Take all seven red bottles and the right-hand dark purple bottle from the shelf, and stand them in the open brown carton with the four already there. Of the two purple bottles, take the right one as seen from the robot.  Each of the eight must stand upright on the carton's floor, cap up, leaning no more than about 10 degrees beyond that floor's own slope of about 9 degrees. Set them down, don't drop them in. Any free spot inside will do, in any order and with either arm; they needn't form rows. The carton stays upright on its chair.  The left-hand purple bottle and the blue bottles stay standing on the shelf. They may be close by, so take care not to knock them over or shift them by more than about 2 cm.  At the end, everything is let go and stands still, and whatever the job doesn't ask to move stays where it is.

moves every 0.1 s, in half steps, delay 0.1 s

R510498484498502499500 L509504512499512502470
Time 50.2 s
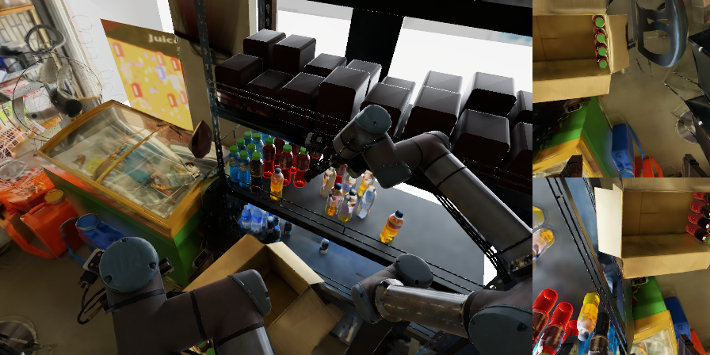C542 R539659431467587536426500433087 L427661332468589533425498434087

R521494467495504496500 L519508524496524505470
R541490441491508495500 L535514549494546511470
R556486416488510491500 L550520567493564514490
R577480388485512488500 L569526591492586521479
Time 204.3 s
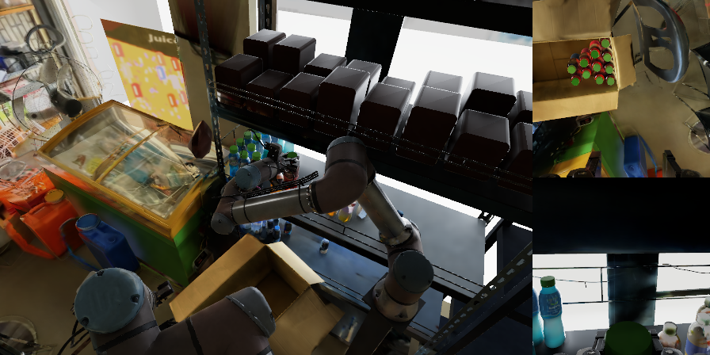C542 R526681484555534577581501442040 L433660319477591535421503439057

R414480421494446500490
R414510426497436501490
R424544429497434501490
R431568434497432501490
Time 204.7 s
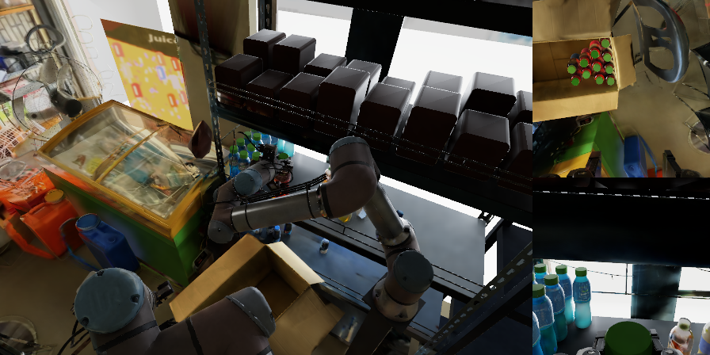C542 R516680475536536586592500461040 L433660319477591535421503439057

R437584439500436500490
R445596441500438500490
R449604441502440501490
R454612440503440499490
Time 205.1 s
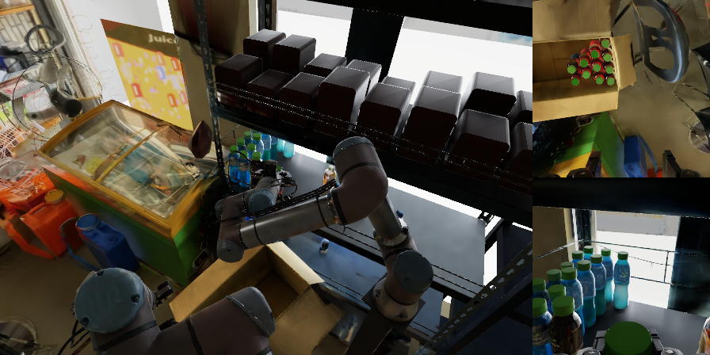C542 R509691468512537592599500487040 L433660319477591535421503439057

R456616439504442500490
R459620438504442500490
R461622439502444501490
R463624439502444501490
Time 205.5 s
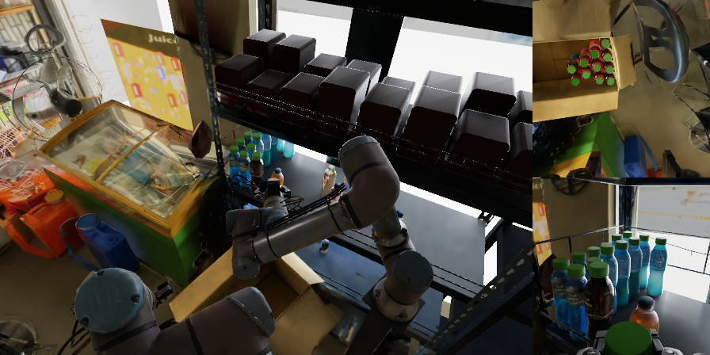C542 R503705461489537592599500512040 L433660319477591535421503439057

R462626441500442500490
R460626441500440500490
R457630437500438500490
R455630432502434501490
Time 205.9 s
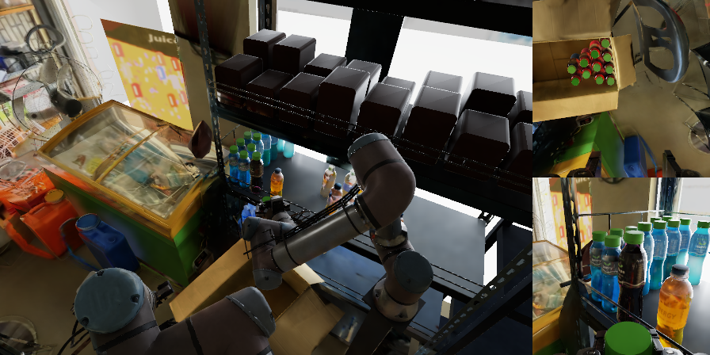C542 R499721454468537587594500535040 L433660319477591535421503439057

R455638426502428501490
R455644420502424501490
R457648414502420501490
R460650411502416501490
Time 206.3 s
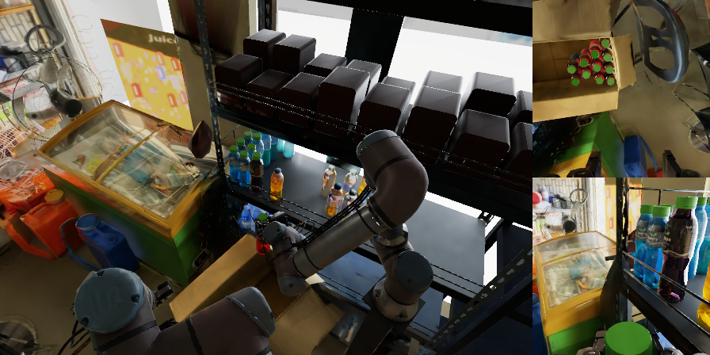C542 R493739445444538574579500561040 L433660319477591535421503439057

R465648408501414503490
R468648407501412503490
R473636411501418503490
R478624415501422503490
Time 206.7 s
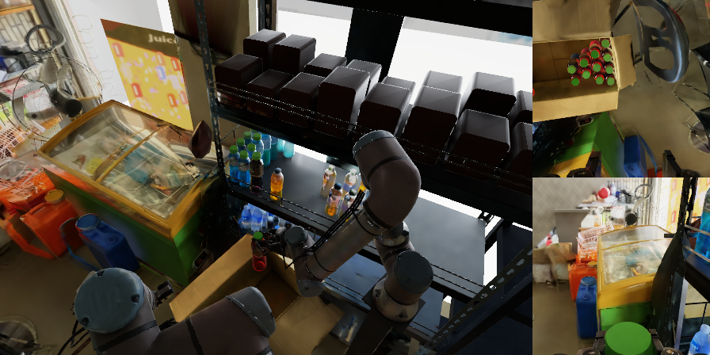C542 R489757434421537549553500585040 L433660319477591535421503439057

R485602426501434503490
R491586437501442503490
R495560456501460503490
R500538472501474503490
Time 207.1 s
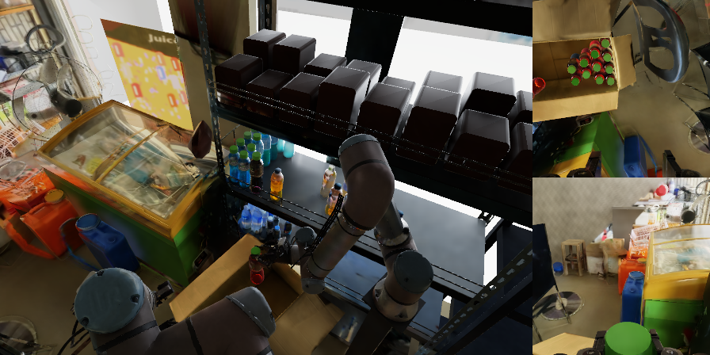C542 R486770426411536526529500596040 L433660319477591535421503439057

R501522485501486503490
R501510492500494500490
R501506496
hold
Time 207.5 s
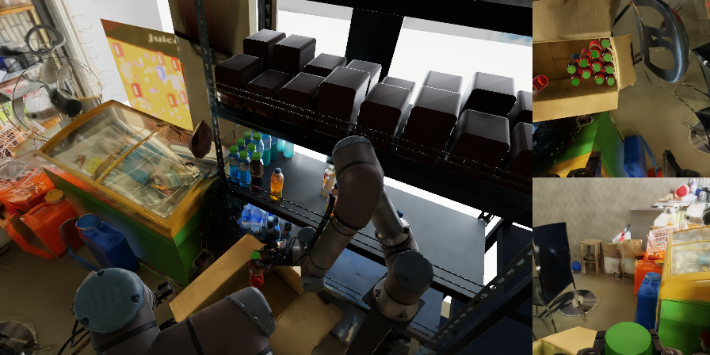C542 R486772424409536521523500597040 L433660319477591535421503439057

hold
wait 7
R498508489502492501490
R497518480502484501490
R494540459502468501490
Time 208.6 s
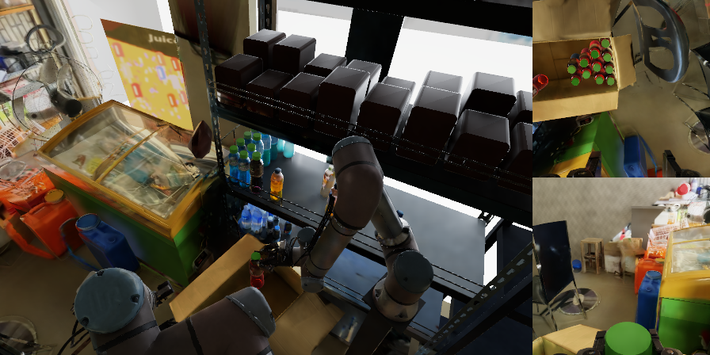C542 R486773423409536520522500598040 L433660319477591535421503439057

R495558445500456500490
R492578424500442500490
R490590411500432500490
R495600404500424500490
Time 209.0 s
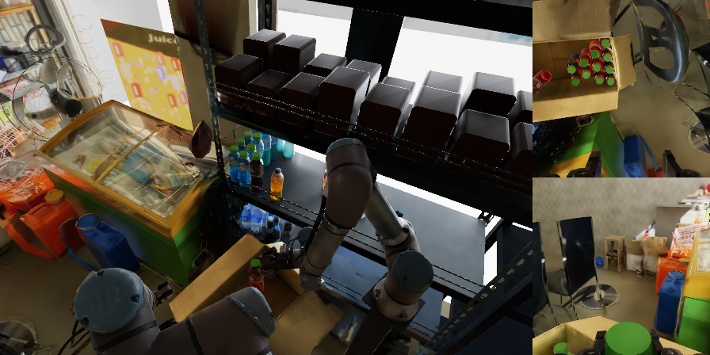C542 R486780416407537502503500600040 L433660319477591535421503439057

R498606401499420502490
R503604410500422500490
R509602418501424496490
R511604425503430492490
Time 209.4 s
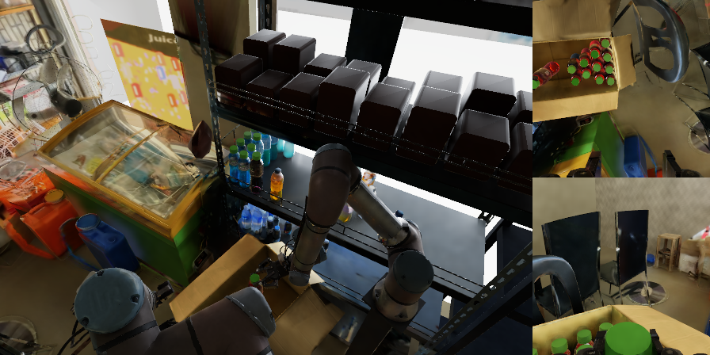C542 R486793405411538472470500596040 L433660319477591535421503439057

R512606432504432489490
R505620434506442485490
R499632434506448483490
R490636435506460483490
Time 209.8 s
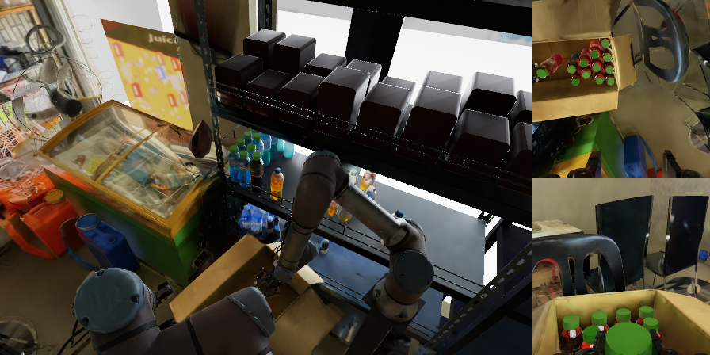C542 R487807396424543451446501584040 L433660319477591535421503439057

R481640436506468483490
R476634438504474484490
R473628441503478486490
R474620444502482488490
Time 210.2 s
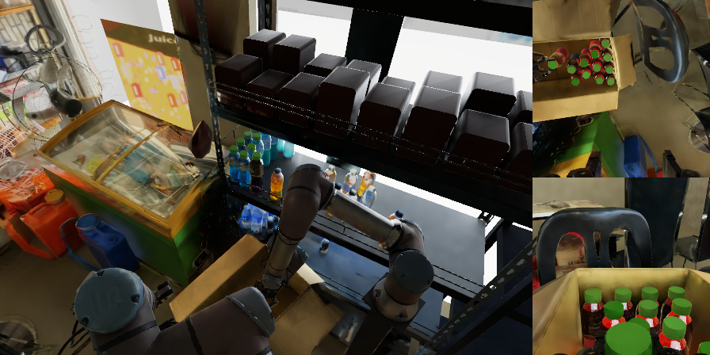C542 R485823389434549443436503577040 L433660319477591535421503439057

R475614446502484490490
R479602458502488494490
R484592469502494494490
R487574484503500499490
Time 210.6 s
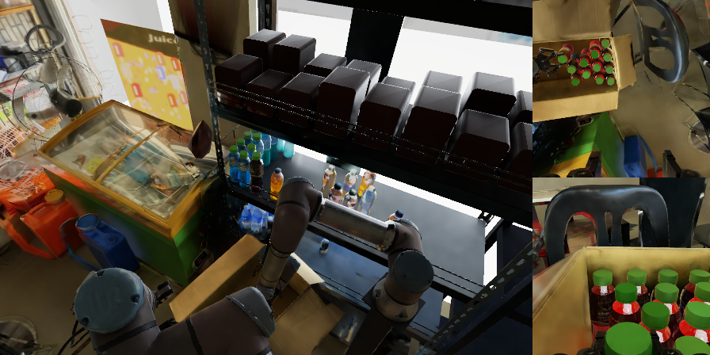C542 R482836383440552440432505573040 L433660319477591535421503439057

R489560494504506500490
R490540498502506501518
R493526502502504501518
R495514502501502503518
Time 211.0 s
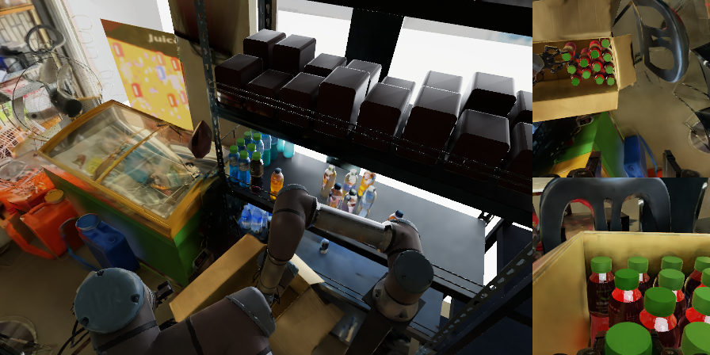C542 R481843382439553441433505574040 L433660319477591535421503439057

R496508500499502502518
R496504500499500502517
R497504501
hold
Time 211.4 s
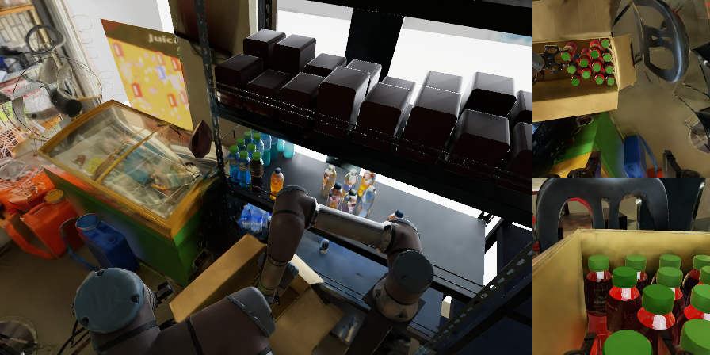C542 R481843382438553442433504574058 L433660319477591535421503439057

hold
hold
hold
hold
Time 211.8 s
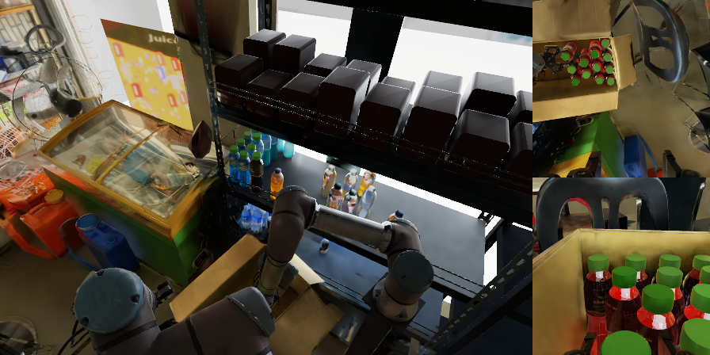C542 R481844382438553441433504574058 L433660319477591535421503439057

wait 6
R503494503495504492500
R506490507489508483500
R511484510482512474500
R512478515476516466500
R512470519472520460500
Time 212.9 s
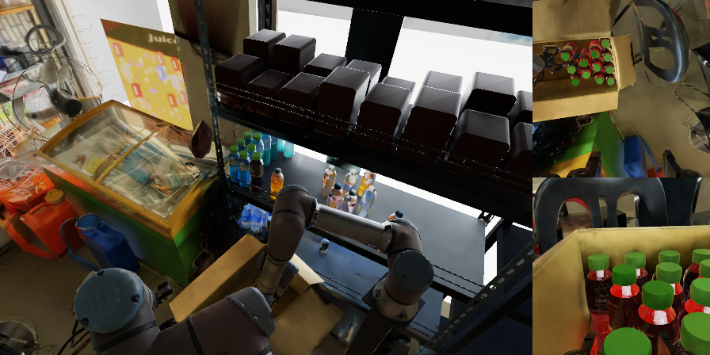C542 R482843383441554441436513576058 L433660319477591535421503439057

R514464524470522455500
R517452530473522456500
R519442535477522458500
R520416539490520475500
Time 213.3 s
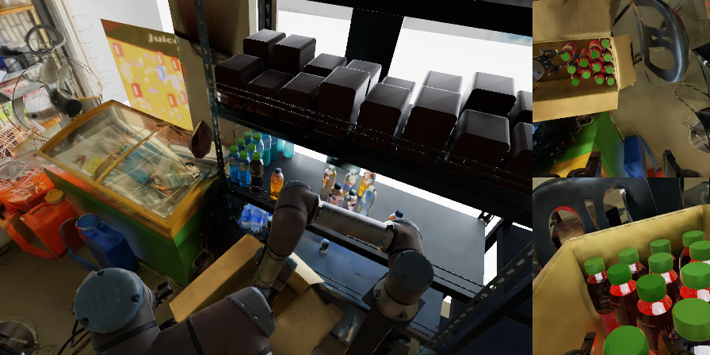C542 R484838386446558439447533578058 L433660319477591535421503439057

R518390543505516491500
R513358535525518518500
R507332526544518537500
R496316511550526544500
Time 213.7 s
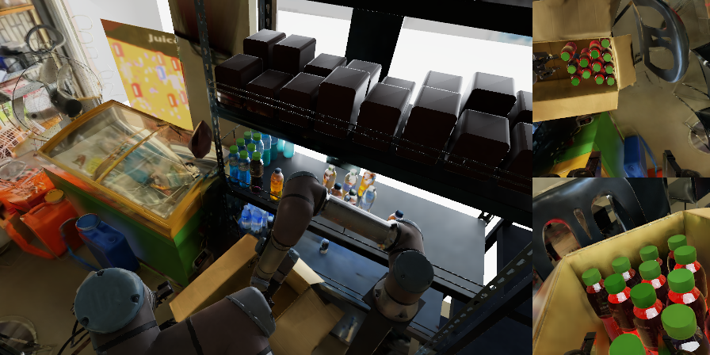C542 R485825391442561446454530583058 L433660319477591535421503439057

R488306498549534546500
R485314488541540539500
R485326482531542533500
R488352481521538525500
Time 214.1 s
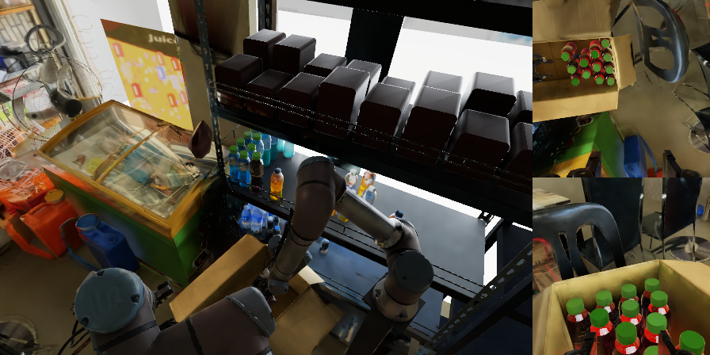C542 R483803390425558467463504593058 L433660319477591535421503439057

R490376481515534518500
R494414487509524512500
R498446493504516508500
R501470496500508504500
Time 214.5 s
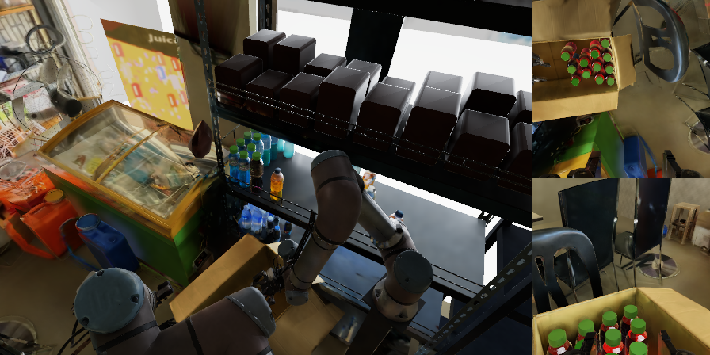C542 R482789388418554481475496597058 L433660319477591535421503439057

R503486499
R503494499
R503496499
hold
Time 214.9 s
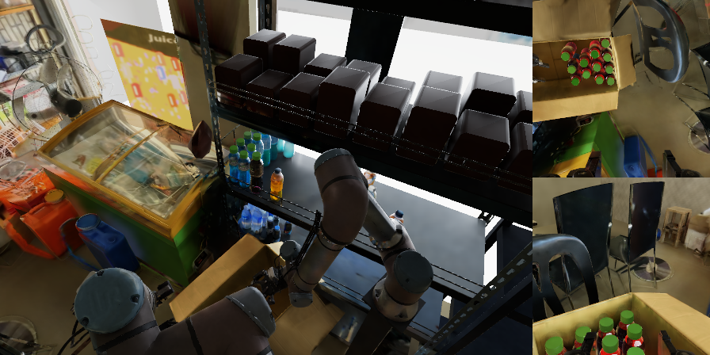C542 R482787388417553482477496597058 L433660319477591535421503439057

hold
hold
hold
hold
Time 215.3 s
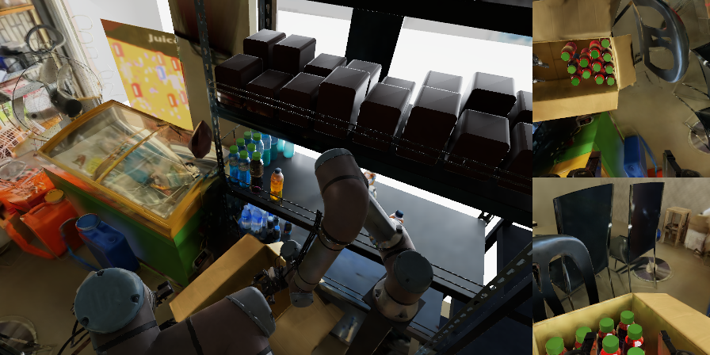C542 R482787388417553482477496597058 L433660319477591535421503439057

hold
hold
hold
hold
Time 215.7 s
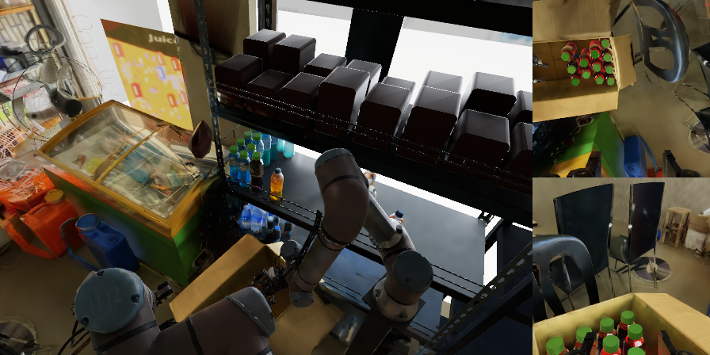C542 R482787388417553482477497597058 L433660319477591535421503439057

hold
hold
hold
hold
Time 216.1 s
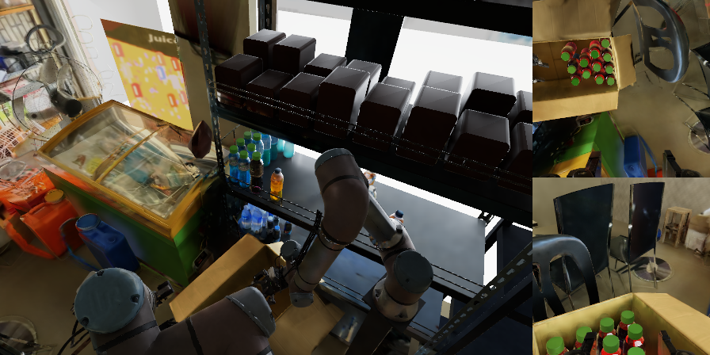C542 R482787388417553482477496597058 L433660319477591535421503439057

hold
hold
hold
hold
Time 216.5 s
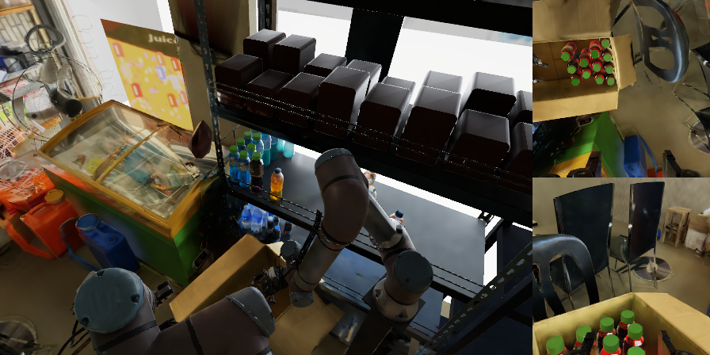C542 R482787388417553482477496597058 L433660319477591535421503439057

done
